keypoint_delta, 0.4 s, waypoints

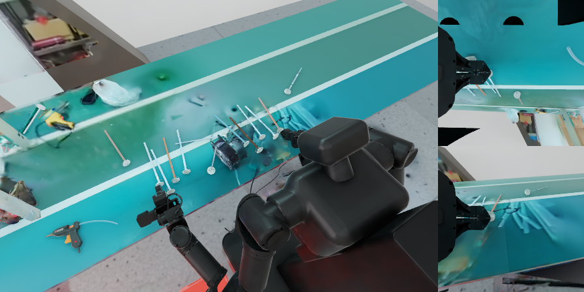R 359 1017 701, -22 67 71, 20 74 -64, 0. L -280 1019 380, -33 67 67, -30 -74 60, 0. Camera 1057, 0 85 52, 100 0 0

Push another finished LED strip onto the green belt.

R496514513500499500500499500 L495514514501499499501499499
